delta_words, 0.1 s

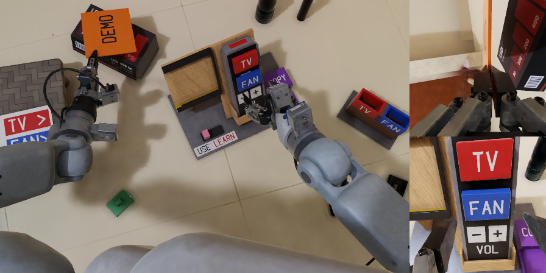R 127 997 373, -34 59 73, 90 0 43, 72. L -273 1012 473, 5 26 96, -7 96 -26, 3. Camera 1190, 0 97 25, 100 0 0

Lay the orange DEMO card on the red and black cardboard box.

R right 0 close 1 L right 7 down 49 tipaway 12 ccw 6 tipright 2 close 3
